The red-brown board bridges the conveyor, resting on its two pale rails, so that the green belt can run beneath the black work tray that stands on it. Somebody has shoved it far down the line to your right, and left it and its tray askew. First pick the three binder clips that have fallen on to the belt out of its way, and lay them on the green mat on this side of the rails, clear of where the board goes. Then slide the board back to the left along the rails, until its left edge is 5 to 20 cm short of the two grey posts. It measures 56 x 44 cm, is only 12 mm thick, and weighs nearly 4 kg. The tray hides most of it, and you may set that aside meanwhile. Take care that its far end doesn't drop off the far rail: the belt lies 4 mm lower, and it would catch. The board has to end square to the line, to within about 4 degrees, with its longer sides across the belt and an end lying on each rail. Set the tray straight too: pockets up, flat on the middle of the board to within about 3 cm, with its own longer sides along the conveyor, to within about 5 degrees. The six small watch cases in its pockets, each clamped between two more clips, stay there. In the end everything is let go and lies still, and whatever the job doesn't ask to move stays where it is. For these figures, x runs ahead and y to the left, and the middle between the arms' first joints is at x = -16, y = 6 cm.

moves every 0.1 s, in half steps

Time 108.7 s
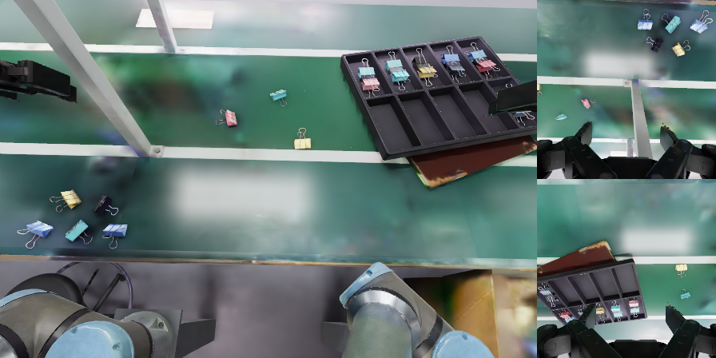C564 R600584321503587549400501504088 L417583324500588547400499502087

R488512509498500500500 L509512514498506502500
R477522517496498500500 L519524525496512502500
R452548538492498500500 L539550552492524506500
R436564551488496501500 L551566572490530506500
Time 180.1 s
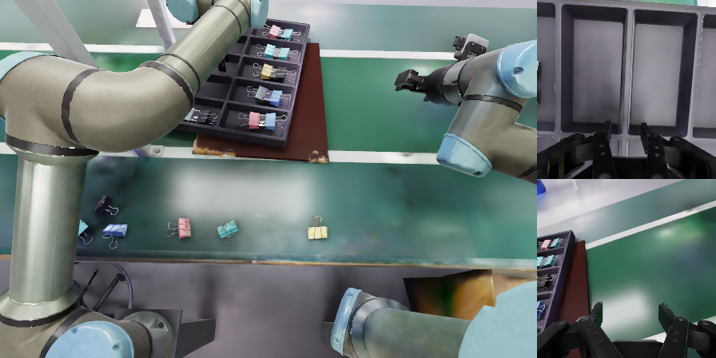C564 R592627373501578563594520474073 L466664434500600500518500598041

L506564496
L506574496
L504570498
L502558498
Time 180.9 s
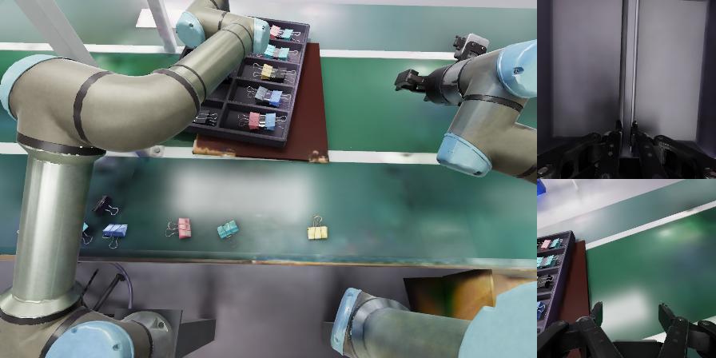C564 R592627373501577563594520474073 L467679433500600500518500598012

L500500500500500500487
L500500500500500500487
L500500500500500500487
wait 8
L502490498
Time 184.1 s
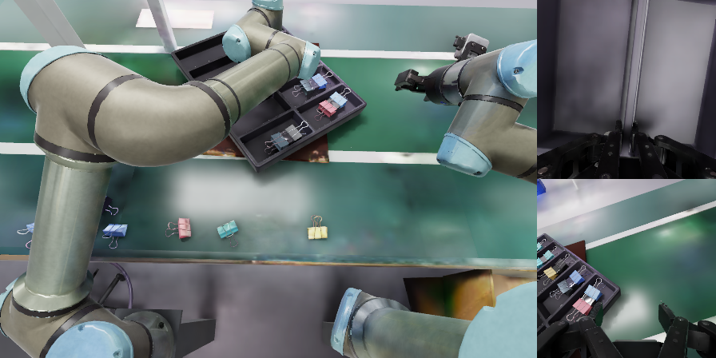C564 R592627374501577563594520474073 L502677415499600500437500577013

L528492497502468498490
L526492499502468500490
L524492501500470500490
L522496501500470500490
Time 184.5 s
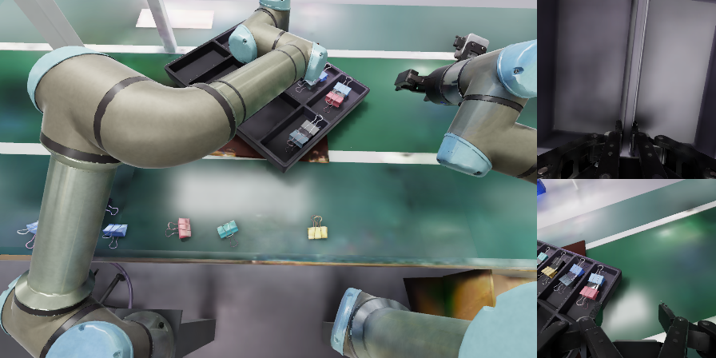C564 R592627374501577563594520474073 L507676415500600500421500561013

L520498503500468500490
L518498503502468500490
L518496505502468500490
L514496505500470498490
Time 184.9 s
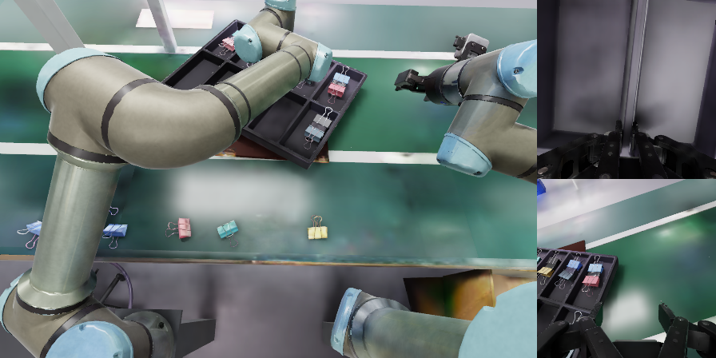C564 R592627374501577563594520474073 L510676415500600500410500544013

L514496509500468498490
L512498509500468498490
L508498510500468500490
L509498512500470500490
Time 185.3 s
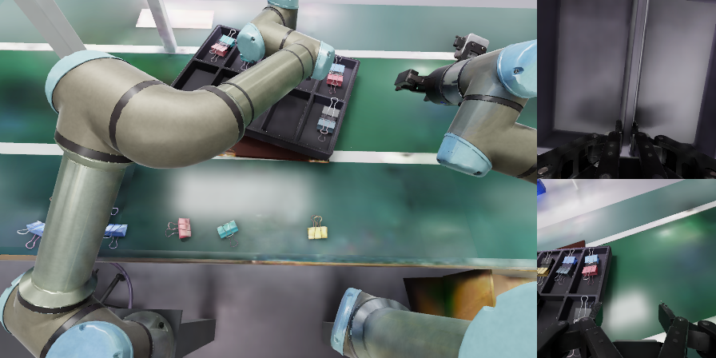C564 R592627374501577563594520474073 L512676417500600500403500525013

L507496512500468500490
L507496514502468500490
L505496514502468500490
L505498514500472500490
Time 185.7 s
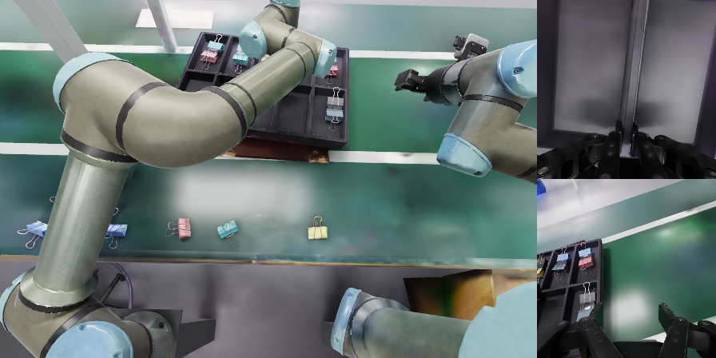C564 R592627374501577563594520474073 L513676419500600500400500505013

L502500510500474500490
L500508508500484500490
L500516504500492500490
L500514504
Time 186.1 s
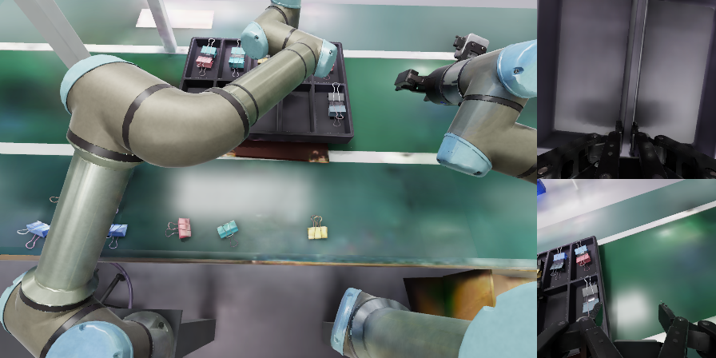C564 R592627374501577563594520474073 L513678420500600500400500496013

L500504502
hold
hold
hold
L500498502502500498529
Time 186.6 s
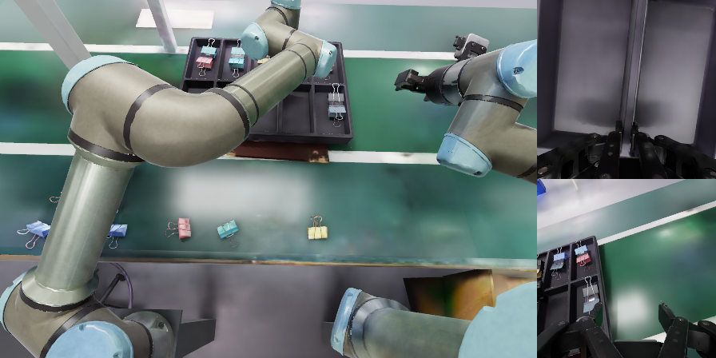C564 R592627374501577563594520474073 L514678420500600500400500495013

L500496502502500498529
L500496500500500500529
L500492500500500500518
L500474500500500500506
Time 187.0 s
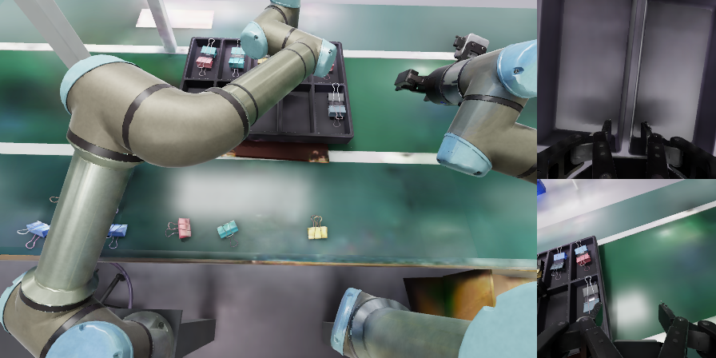C564 R592627374501577563594520474073 L513677420500600500400500495042

L500460498
L496412494510506500500
L493384488520510497500
L472374453526514495500
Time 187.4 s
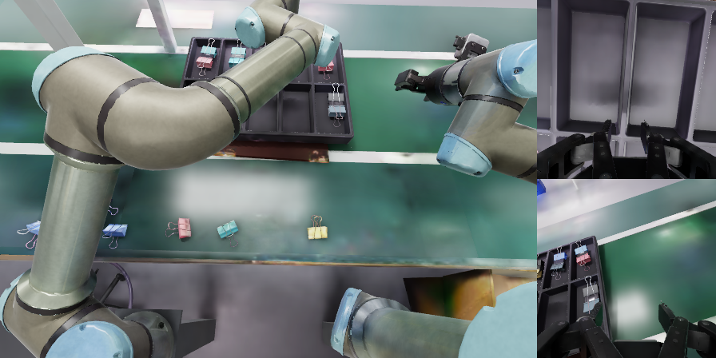C564 R592627374501577563594520474073 L512662418501600507400501499041

L454386424526514495500
L439392403526514497500
L442390407528514497500
L439392405526514495500
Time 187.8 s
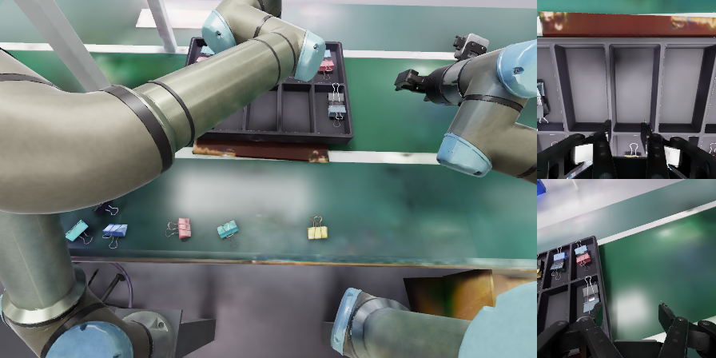C564 R592627374501577563594520474073 L502642402505597523400503508041

L439394405526514495500
L444398409524512495500
L446404414524512497500
L459428434518510497500
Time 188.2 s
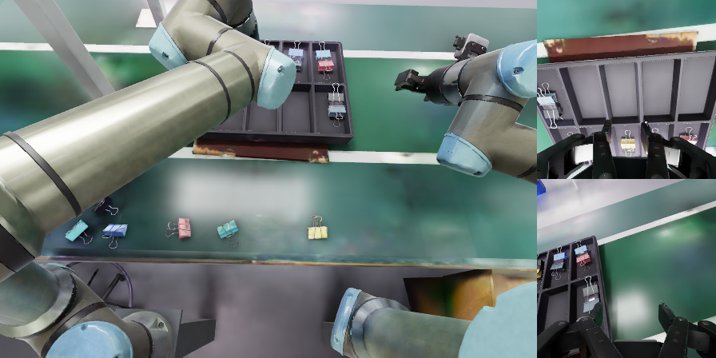C564 R592627374501577563594520474073 L491624386510592537401504517041

L470448451514506497500
L487478479506502500500
L496490490
hold
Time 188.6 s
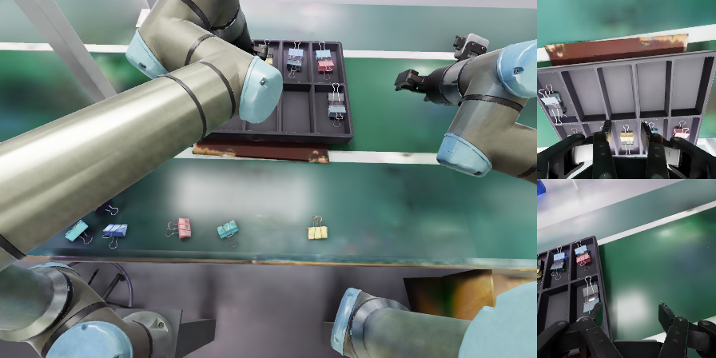C564 R592627374501577563594520474073 L488619381511591541402503518041

hold
hold
hold
hold
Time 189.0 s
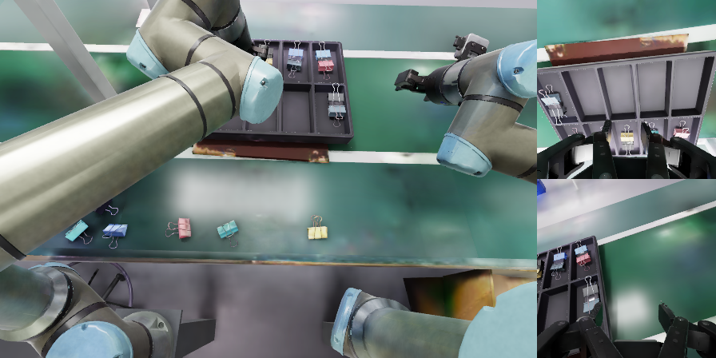C564 R592627374501577563594520474073 L489619381511591541402503519041

hold
hold
hold
hold
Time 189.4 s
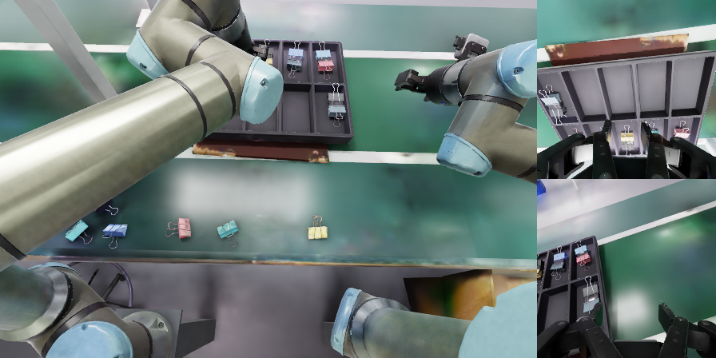C564 R592627374501577563594520474073 L489619381511591541402503519041

hold
hold
hold
hold
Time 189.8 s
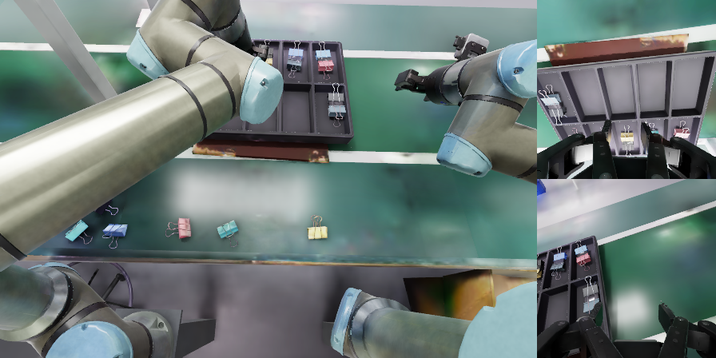C564 R592627374501577563594520474073 L489619381511591541402503519041

done
